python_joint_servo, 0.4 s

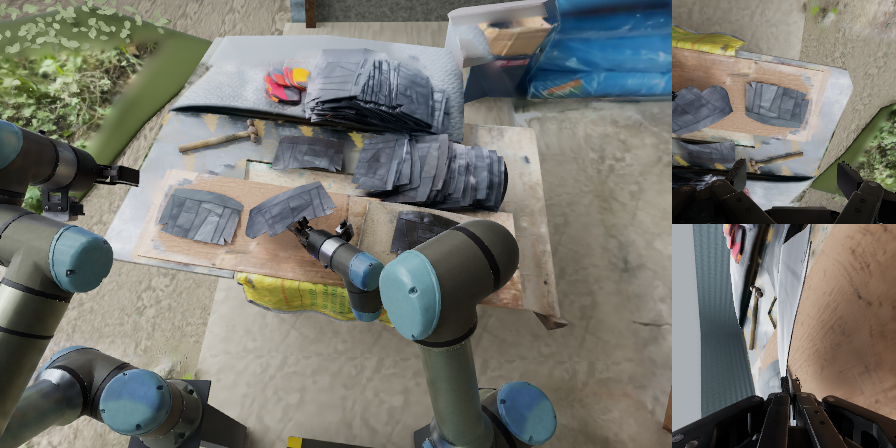R joints 122 -56 125 -223 -78 -95, 461 118 123, 64 63 -44, -32 -31 -90, 4. L joints 72 -127 111 -103 -81 -16, 371 447 428, 50 1 -87, -2 100 0, 87. Camera -116 5 1067, 53 -1 -85, 2 -100 2
right.servo_j([2.123, -0.981, 2.180, -3.890, -1.364, -1.658])
right.gripper.move(0.004)
left.servo_j([1.258, -2.222, 1.938, -1.797, -1.415, -0.279])
left.gripper.move(0.087)

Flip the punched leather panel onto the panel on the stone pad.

right.servo_j([2.121, -1.017, 2.184, -3.912, -1.352, -1.649])
right.gripper.move(0.000)
